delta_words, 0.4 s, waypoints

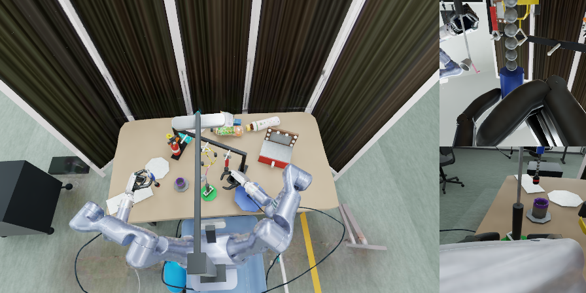R 1 1192 439, -91 36 -20, -22 -2 97, 37, tips -11 91 131, -25 117 152, -27 73 96, -43 81 86, -57 79 69. L -358 1124 451, 89 -17 42, -43 -2 90, 23, tips 19 87 121, 44 105 142, 37 72 85, 53 78 76, 67 77 62. Camera 1331, -1 88 48, 100 1 0

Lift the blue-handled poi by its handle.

R right 0 tipaway 0 open 7i500500500r500500500 L right 52 up 10 away 13 tipright 1 close 23t500500500
